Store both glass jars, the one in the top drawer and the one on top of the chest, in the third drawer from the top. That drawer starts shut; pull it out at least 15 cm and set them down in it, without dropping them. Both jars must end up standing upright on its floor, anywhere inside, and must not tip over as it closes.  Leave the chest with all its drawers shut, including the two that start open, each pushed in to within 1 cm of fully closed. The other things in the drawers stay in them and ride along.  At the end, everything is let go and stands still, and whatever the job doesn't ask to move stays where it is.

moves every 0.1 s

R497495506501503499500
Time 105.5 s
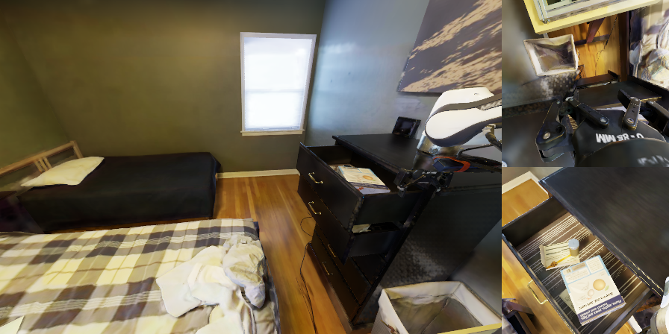C527 R645592371503600496401503509088e642484260

R494490512502507499500
R489481524503513497500
R484473535504519496500
R483471544505522495500
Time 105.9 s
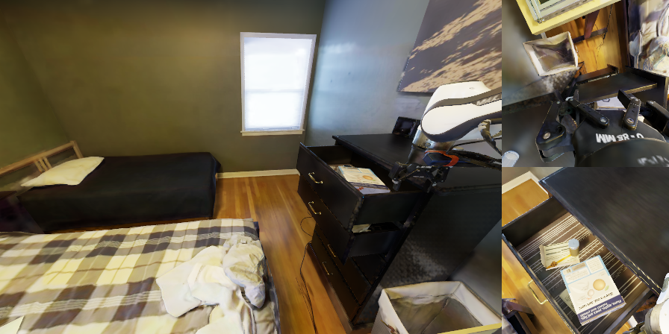C527 R641587376505600500402505521088e641484262

R484473547504523495500
R489480539502519496500
R493485541501519496500
R495488543501521496500
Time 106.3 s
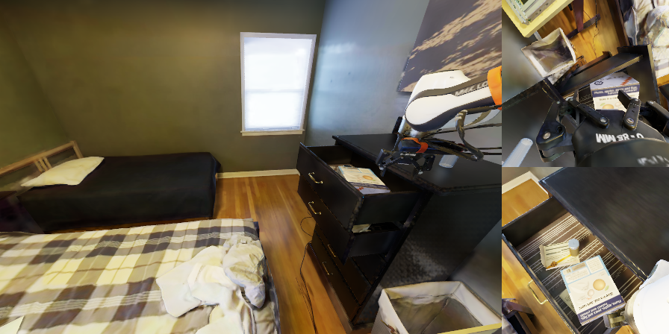C527 R636581388508600504409506540088e639483269

R497490539501518496500
R497492542501519495500
R497494546502520495500
R498495542502518495500
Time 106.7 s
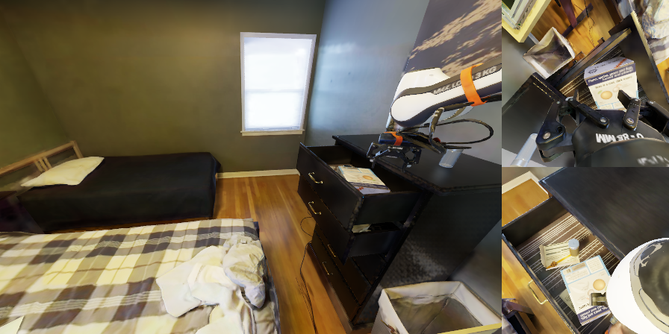C527 R635579399512599506418507556088e638482279

R498498546502518495500
R498499549502519495500
R499500546502518496500
R498500548502519496500
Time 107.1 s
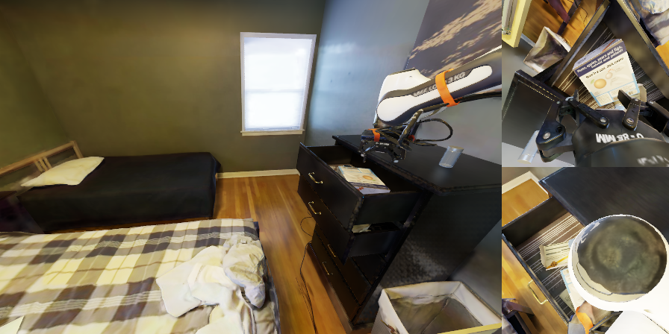C527 R633579411517598508429507570088e638483291

R499501550502520495500
R499500545502518495500
R498500547502519496500
R498499549502520496500
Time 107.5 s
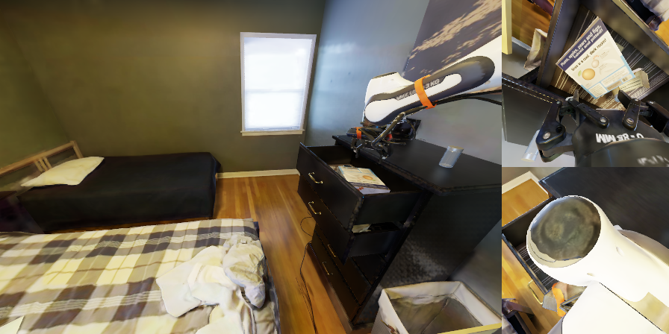C527 R633580424521597509442505581088e639485303

R498498545502519496500
R497499547502519496500
R495500549502520495500
R495500545502519495500
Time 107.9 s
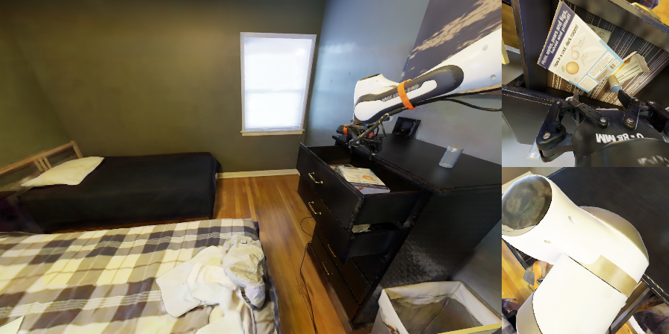C527 R632580436526596509458503591088e639490315

R496503548502518495500
R497506550502519496500
R500507551502519496500
R502513549501516496488
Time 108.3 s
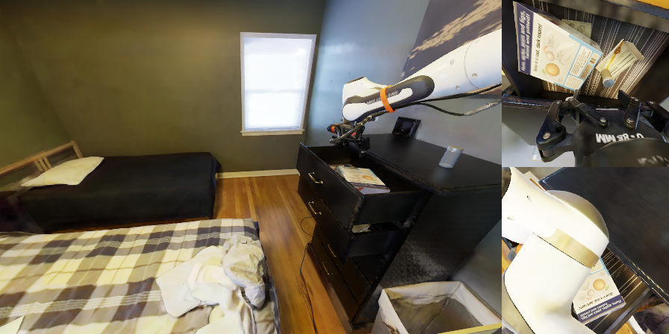C527 R631582449530595507474501596087e638498328

R504516544501513496488
R504517538500510496491
R504514531500508497500
R504509525500507497500
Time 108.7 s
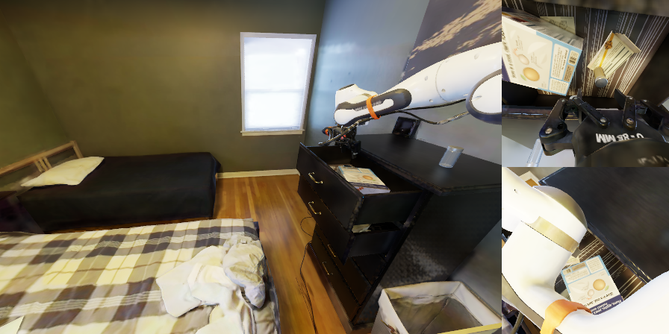C527 R631589458531595506482500598076e637507338

R503503517500505497500
R503502513500504497500
R503501510500503497500
R504502509499503497500
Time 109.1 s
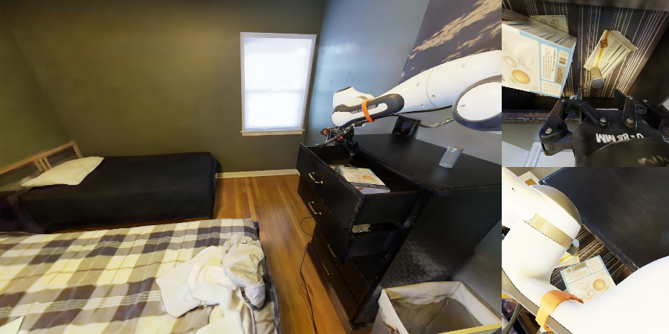C527 R632591462532595506484499599076e636511342

R504503508499502497500
R504504508499502498500
R504504508499502498500
R504503507499502498500
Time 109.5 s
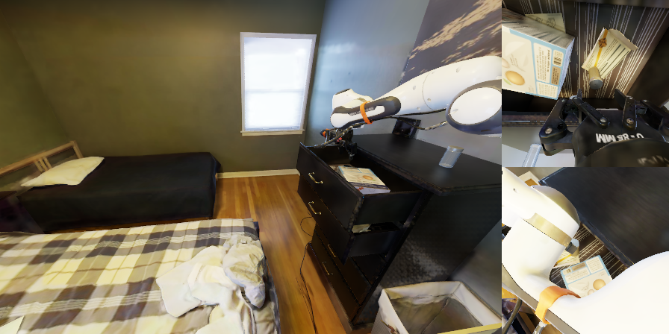C527 R632593464532595505485500599076e636513344

R503500505499502497500
R503498503499502497500
R502497502499501497500
R502496501
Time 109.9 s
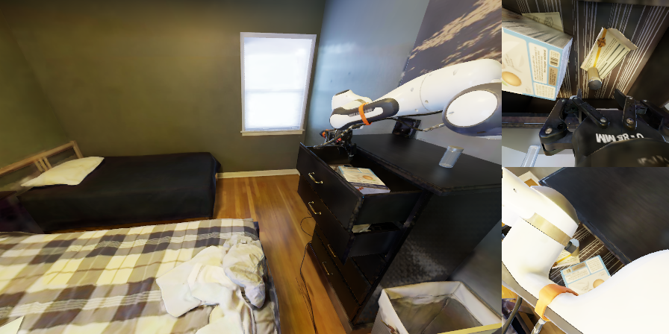C527 R632594465532595505485500599076e636514345

R502496501
R502497501
R501498501
hold
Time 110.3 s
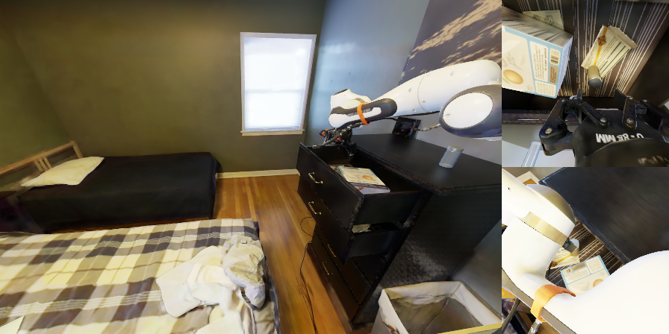C527 R633593465534594504485501599076e635515345

hold
hold
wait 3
R503508500
R505517500
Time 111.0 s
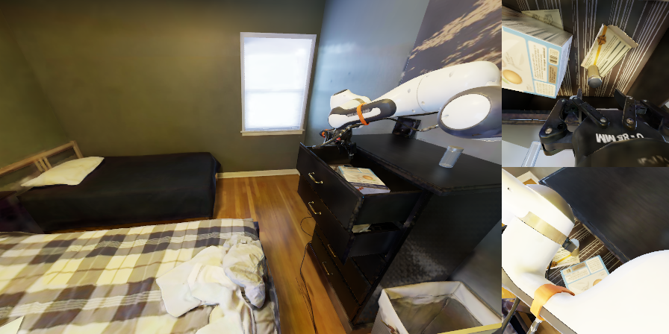C527 R633593465534594504486501599076e635516346

R509531501
R512542503
R512544504
R513547503
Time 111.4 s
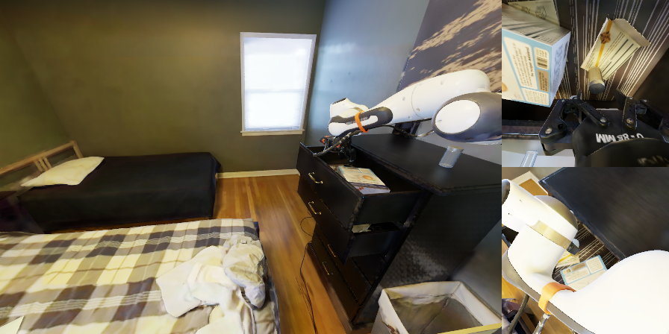C527 R636604466535594503487502599076e635519348

R514547503
R510534502
R508526501
R506519501
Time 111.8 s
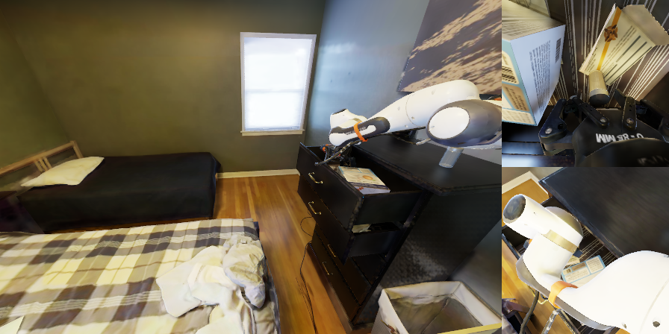C527 R639615466536593502487503599076e636522350

R504513501
R503511500
R502509500
R502507500
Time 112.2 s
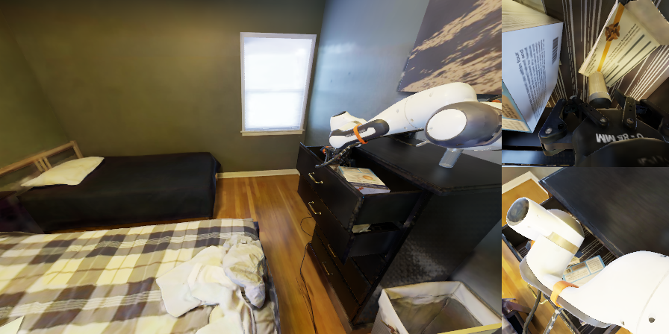C527 R640617467536593502486503599076e637523351

R502506500
R502504500
R501504499502500502460
R501503499502500502460
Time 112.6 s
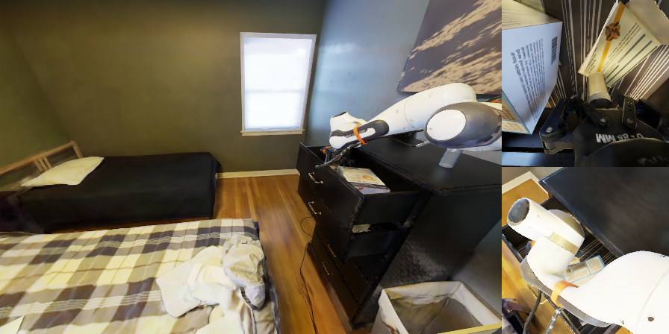C527 R640618467535593503487502599067e637523351

R501503499502499502460
R501502498501499502460
R500500497501500501460
R499498497500500501460
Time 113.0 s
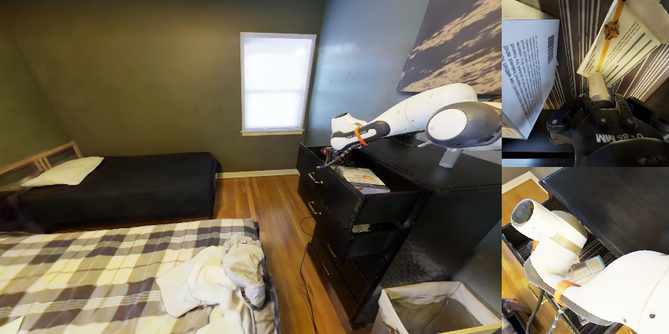C527 R641619468534594504486500599044e637523351

R498498496500500501460
R498498497500500500460
R498498497
R498498499
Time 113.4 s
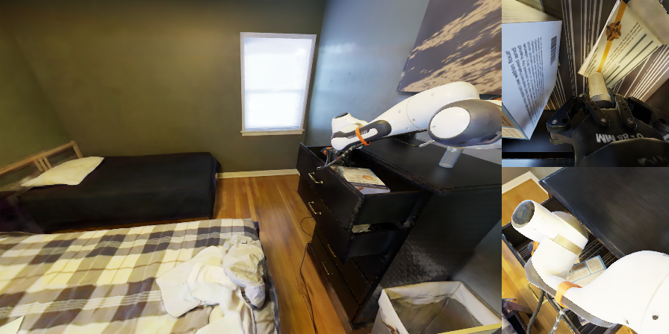C527 R641619466534594504486500599044e638522350

hold
R500498501
R498488501
R495478501
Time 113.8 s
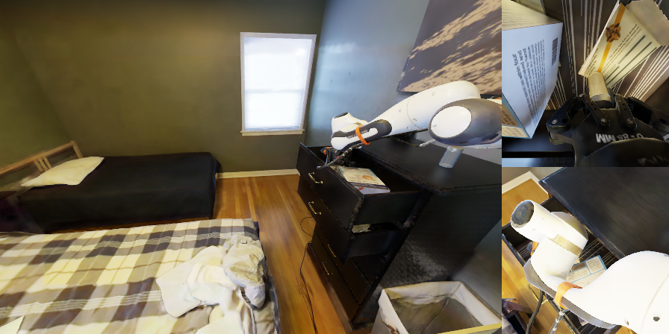C527 R640618467534594505486500599044e637521349

R489458499
R484441497
R482427493
R481420491
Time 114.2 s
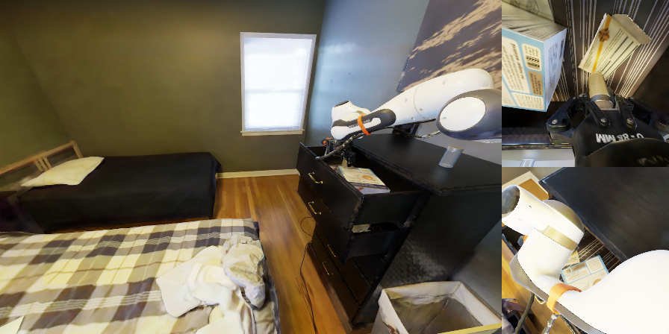C527 R637602466535593507487498599044e636516346

R484419487
R488421484497499502490
R494425481496498502490
R498428480496498502490
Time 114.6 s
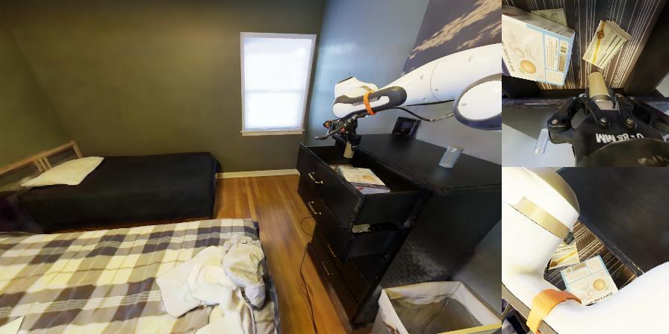C527 R635577462536593507488498599044e635508340

R500441482496498502490
R499454485496497502490
R497474491496497502490
R495490496496497502490
